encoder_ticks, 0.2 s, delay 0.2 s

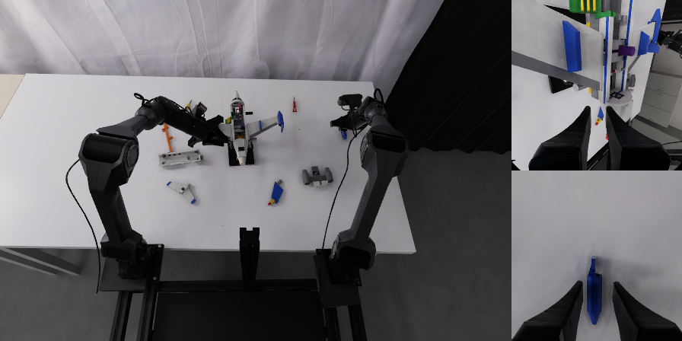R joints -20 132 -96 13 39 -30, 515 -383 35, 39 6 -92, 14 -99 0, 33. L joints -12 111 -73 -58 61 17, 363 72 136, 3 -74 -68, 8 -67 74, 16. Camera -191 -29 918, 49 -1 -87, 2 -100 2
1816,3545,960,2201,2495,1704,33,1913,3309,1220,1387,2740,2246,16

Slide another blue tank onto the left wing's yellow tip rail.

1824,3567,953,2197,2477,1711,35,1913,3309,1220,1387,2740,2246,16
